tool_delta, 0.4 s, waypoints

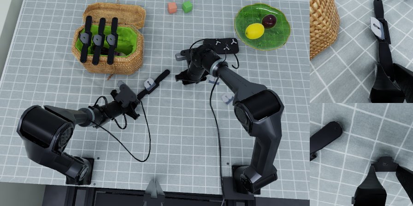R 152 852 361, -1 100 0, 98 1 22, 43. L -76 864 286, 50 71 49, 69 1 -72, 24. Camera 878, 0 95 30, 100 0 0

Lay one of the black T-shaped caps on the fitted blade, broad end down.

R501500490500501499495 L500500500500500500476
